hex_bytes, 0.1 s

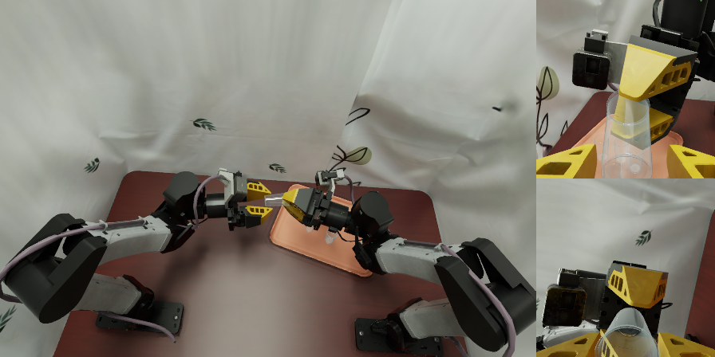R 57 643 369, -94 -6 33, 0 98 18, 30. L 8 646 364, 100 1 9, 9 -2 -100, 37. Camera 871, 1 83 55, 100 -2 0

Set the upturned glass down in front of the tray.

800800800800800800B36800800800807800805C17
